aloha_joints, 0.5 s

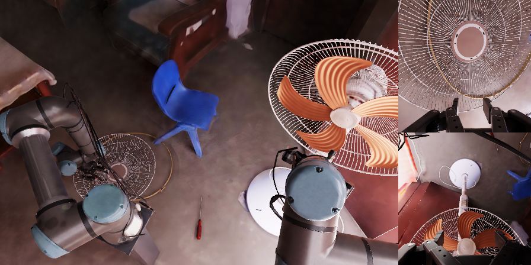R joints 104 -142 120 -104 -106 21, 238 -186 1074, 61 -14 -78, 22 97 0, 88. L joints 145 -5 89 -154 -114 178, 242 705 196, 14 -49 -86, 86 -37 36, 46. Camera -142 -61 1676, 49 23 -84, 42 -91 0
[2.537, -0.081, 1.556, -2.684, -1.983, 3.098, 0.52, 1.807, -2.478, 2.098, -1.813, -1.855, 0.372, 1.00]

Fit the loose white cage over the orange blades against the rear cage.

[2.924, 0.153, 1.082, -2.239, -2.047, 3.323, 0.52, 1.807, -2.478, 2.098, -1.813, -1.855, 0.372, 1.00]
